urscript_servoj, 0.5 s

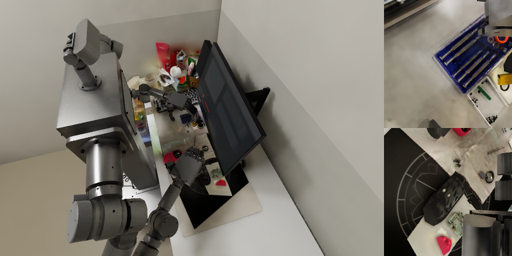R joints -130 58 -129 145 127 5 43, 267 -184 139, 7 28 -96, -96 -23 -14, 61, tips -61 -57 143, -75 -127 142, -51 -144 139, -6 -90 63. L joints -54 -88 -91 118 -87 -34 -90, 325 170 53, -18 -18 -97, 97 -16 -15, 97, tips -59 61 142, -81 169 130, -59 194 128, -11 105 32. Camera 181 -537 973, 16 55 -82, 96 -28 0
servoj([-2.2774, 1.0078, -2.2534, 2.5392, 2.2080, 0.0848, 0.7435]) # right
rq_move(130) # right
set_thumb([-0.061, -0.057, 0.143]) # right
set_index([-0.075, -0.127, 0.142]) # right
set_middle([-0.051, -0.144, 0.139]) # right
set_ring([-0.006, -0.090, 0.063]) # right
servoj([-0.9451, -1.5332, -1.5831, 2.0616, -1.5200, -0.5985, -1.5664]) # left
rq_move(64) # left
set_thumb([-0.059, 0.061, 0.142]) # left
set_index([-0.081, 0.169, 0.130]) # left
set_middle([-0.059, 0.194, 0.128]) # left
set_ring([-0.011, 0.105, 0.032]) # left

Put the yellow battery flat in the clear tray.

rq_move(128) # right
set_index([-0.075, -0.126, 0.141]) # right
set_ring([-0.006, -0.090, 0.064]) # right
servoj([-0.9567, -1.5330, -1.5727, 2.0223, -1.5541, -0.5921, -1.5208]) # left
rq_move(60) # left
